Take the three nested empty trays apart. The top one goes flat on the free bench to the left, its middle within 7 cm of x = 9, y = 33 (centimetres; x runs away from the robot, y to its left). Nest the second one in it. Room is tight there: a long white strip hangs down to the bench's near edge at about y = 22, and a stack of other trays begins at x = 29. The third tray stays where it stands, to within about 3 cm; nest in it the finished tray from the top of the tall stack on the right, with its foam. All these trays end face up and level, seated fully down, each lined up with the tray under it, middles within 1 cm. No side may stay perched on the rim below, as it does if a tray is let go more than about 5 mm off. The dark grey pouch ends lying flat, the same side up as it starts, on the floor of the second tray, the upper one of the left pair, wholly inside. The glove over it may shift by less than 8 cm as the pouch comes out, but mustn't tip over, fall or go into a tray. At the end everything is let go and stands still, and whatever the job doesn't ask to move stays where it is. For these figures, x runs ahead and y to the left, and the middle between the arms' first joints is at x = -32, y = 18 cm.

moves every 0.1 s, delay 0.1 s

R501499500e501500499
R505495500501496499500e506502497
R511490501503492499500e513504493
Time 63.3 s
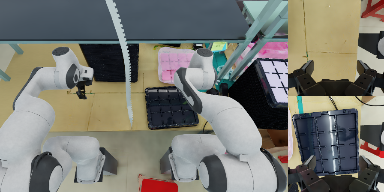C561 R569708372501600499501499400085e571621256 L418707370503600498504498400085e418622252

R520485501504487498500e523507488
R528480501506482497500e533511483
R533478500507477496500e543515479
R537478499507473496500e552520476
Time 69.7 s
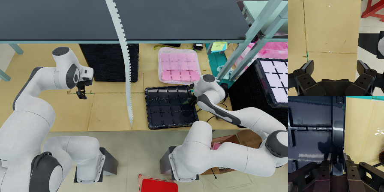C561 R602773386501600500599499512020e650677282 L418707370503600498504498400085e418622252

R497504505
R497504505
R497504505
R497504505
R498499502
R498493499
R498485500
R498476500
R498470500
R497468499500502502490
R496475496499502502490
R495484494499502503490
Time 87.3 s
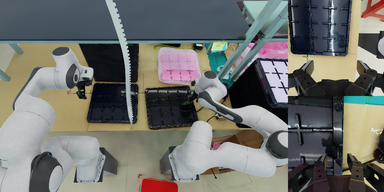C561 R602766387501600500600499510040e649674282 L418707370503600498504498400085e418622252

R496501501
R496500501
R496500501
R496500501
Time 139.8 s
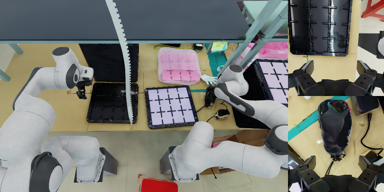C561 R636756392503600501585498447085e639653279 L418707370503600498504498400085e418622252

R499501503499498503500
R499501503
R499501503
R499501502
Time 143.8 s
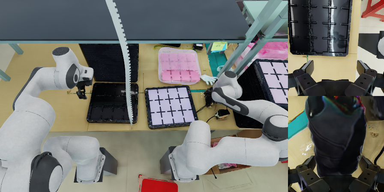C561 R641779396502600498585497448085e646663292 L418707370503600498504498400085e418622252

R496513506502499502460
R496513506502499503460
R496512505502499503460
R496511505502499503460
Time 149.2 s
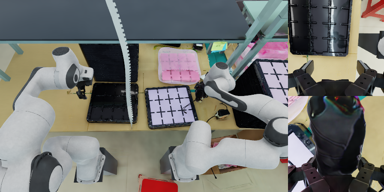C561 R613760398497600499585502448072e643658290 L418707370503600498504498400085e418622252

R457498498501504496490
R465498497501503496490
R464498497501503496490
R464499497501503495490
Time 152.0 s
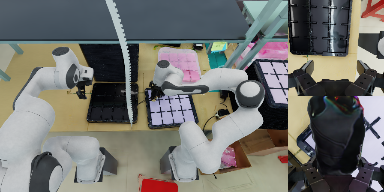C561 R529759399497600498579501439072e624656338 L418707370503600498504498400085e418622252

R462499506499504496490
R470498506500504496490
R468498507500503496490
R467499507499503496490
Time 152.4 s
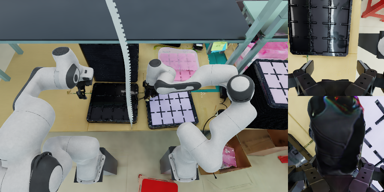C561 R516759399497600497579501438072e616656346 L418707370503600498504498400085e418622252

R464499507498503496490
R472499506498503496490
R468500507498503496490
R466500507498503496490
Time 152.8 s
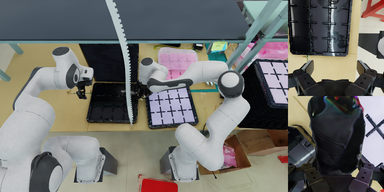C561 R505759401498600496579499438071e607657353 L418707370503600498504498400085e418622252

R461501507497503497490
R468501505498503497490
R465501505497503498490
R463502504496504498490
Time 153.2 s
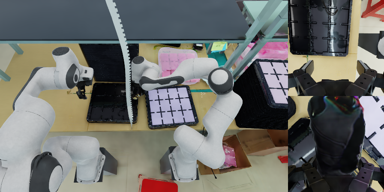C561 R494759403499600495579498439071e597658358 L418707370503600498504498400085e418622252

R458503505495504499490
R466504504496504499490
R462506502495503499490
R461508500495503499490e472531520
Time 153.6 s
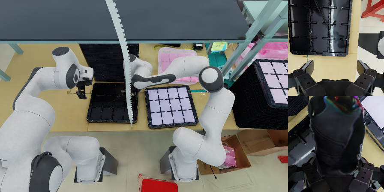C561 R482758404500600494579496438071e587660362 L418707370503600498504498400085e418622252

R458509499495503499490e470534520
R455511495495504499490
R454514492496504500490
R463514493498504499490
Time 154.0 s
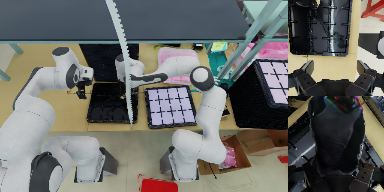C561 R470759403500600491579494439071e577665366 L418707370503600498504498400085e418622252

R470517493499503499490e479534512
R478518494500503498490e484534511
R484518497500503498490
R489519498500503499490
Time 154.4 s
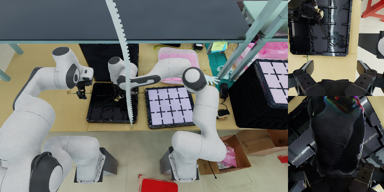C561 R460763399501599490579493439071e570671368 L418707370503600498504498400085e418622252

R492519500499503500490
R495518500499503500490
R497515501500504500490
R498513500500504500490
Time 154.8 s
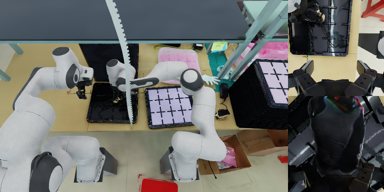C561 R457768398501599489579492439071e568680370 L418707370503600498504498400085e418622252

R499511501501503500490
R500510501501503499490
R501510502502503499490
R501510501501503500490
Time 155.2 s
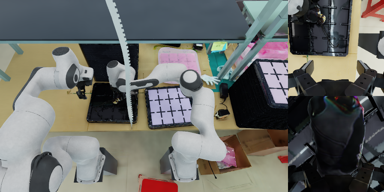C561 R457770398501599489578492438071e569683371 L418707370503600498504498400085e418622252

R501510501
R501509501
R501509501
R501508501
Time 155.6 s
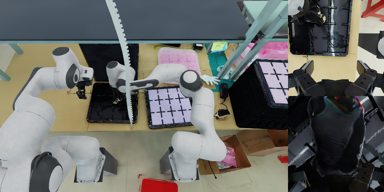C561 R457771398501599489578492438071e569685371 L418707370503600498504498400085e418622252

R501508501
R502507501
R502507501
R503506501
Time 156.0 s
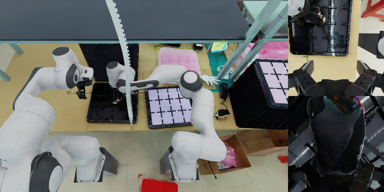C561 R456771398500599489577493436071e569687371 L418707370503600498504498400085e418622252

R503506501
R503505501
R503505501
R503505501
R503504501
R503504501
R503504501
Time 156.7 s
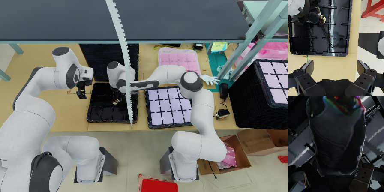C561 R456772398499599489577493437071e570688372 L418707370503600498504498400085e418622252

R503503501
R503503501
R503503501
R503502501
R503502501
R503502501
R503501501
R503501501
R503501501
R502500501
R502500501
R502500501
R502499501
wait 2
R501499501501500499514
R501499501501500499514
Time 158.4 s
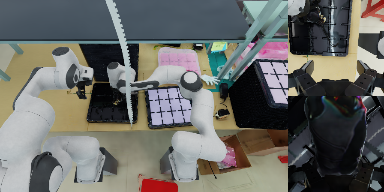C561 R457773398500599489577493436071e570688372 L418707370503600498504498400085e418622252

R501499501501500499514
R501498501501500499510
R498495499
R497494498
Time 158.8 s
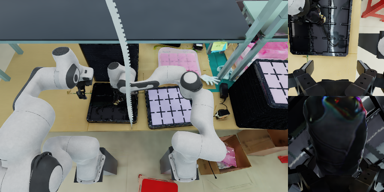C561 R458774399501599489576492436085e570689372 L418707370503600498504498400085e418622252

R497494498
R497494498
R497495498
R498496498
R499497498
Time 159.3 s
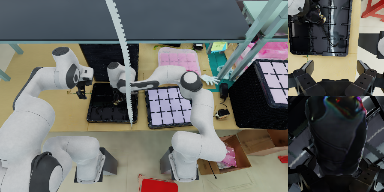C561 R457773399501599489577492436085e570688372 L418707370503600498504498400085e418622252

R501490499
R502483501
R505473502
R507466503
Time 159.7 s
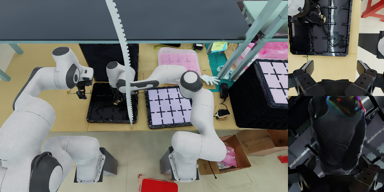C561 R456769399501600491577493437085e570686371 L418707370503600498504498400085e418622252

R514464502
R520464500497500500500
R534474497496500501500
R545483495496500501500
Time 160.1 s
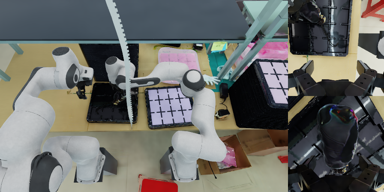C561 R458760401501600493577495436085e572682371 L418707370503600498504498400085e418622252

R550491493495500501500
R551496491495499501500e551499492
R546497490495498502500e546501492
R538497490495498502500
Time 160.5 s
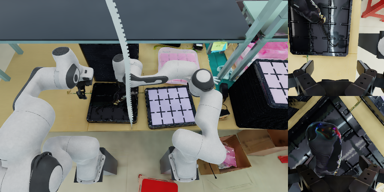C561 R471756402503600493575494435085e582679369 L418707370503600498504498400085e418622252

R530497491495497503500
R523497492496497503500
R516498493496497503500
R513498494496497502500
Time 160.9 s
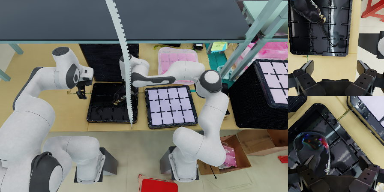C561 R481756402502600493575493435085e591679367 L418707370503600498504498400085e418622252

R511498495496497502500
R511497495496497502500
R511497496496498503500
R512497496496498503500
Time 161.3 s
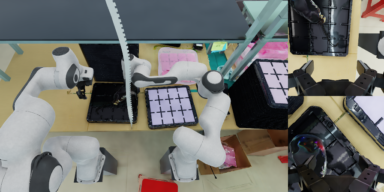C561 R484756401503600492575493435085e594679367 L418707370503600498504498400085e418622252

R512497496496498503500
R509497495496497503500
R506497495496497503500
R503497495497497503500
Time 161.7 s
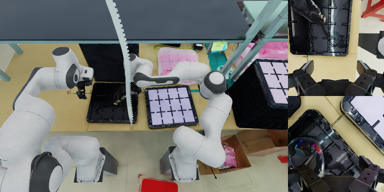C561 R486755401503600492575493435085e596678366 L418707370503600498504498400085e418622252

R501498495497497503500
R501498496497498503500
R501498497497498502500
R501499498497499502500
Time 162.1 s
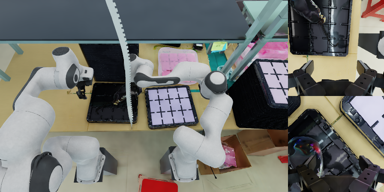C561 R487755401502600492576493436085e597678366 L418707370503600498504498400085e418622252

R499499498498500502500
R498500499
R497500499
R497501499
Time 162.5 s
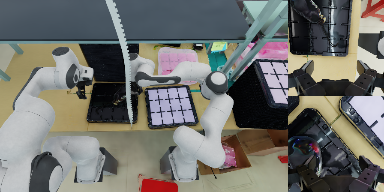C561 R488755400501599490577493436085e598678365 L418707370503600498504498400085e418622252

R498501499
hold
hold
hold
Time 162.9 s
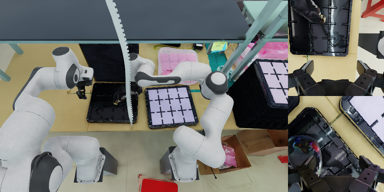C561 R487755400501599490577493437085e598678365 L418707370503600498504498400085e418622252

hold
hold
hold
hold
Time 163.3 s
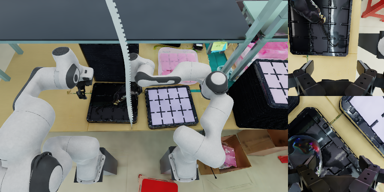C561 R487755400501599490577493437085e598678365 L418707370503600498504498400085e418622252

hold
hold
hold
hold
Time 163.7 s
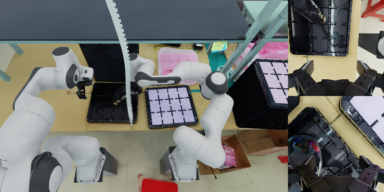C561 R487755400501599490577493437085e598678365 L418707370503600498504498400085e418622252

done
